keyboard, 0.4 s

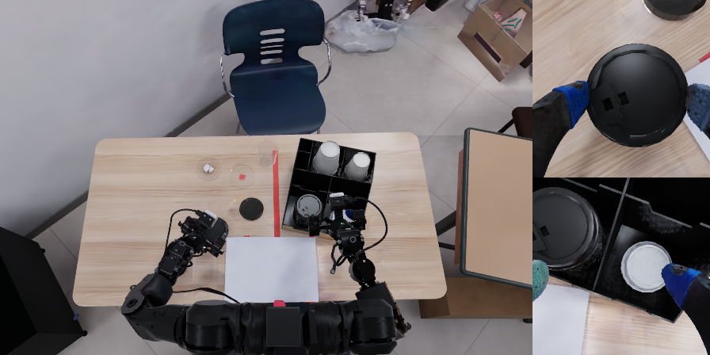R 198 1148 352, -9 79 61, 99 0 14, 94. L -169 1217 325, 35 76 55, 84 1 -55, 75. Camera 1293, 0 92 38, 100 0 0

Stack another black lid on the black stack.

R> d38 f4 s23 i2 e5 L> d50 r18 w7 e1 j1 x13
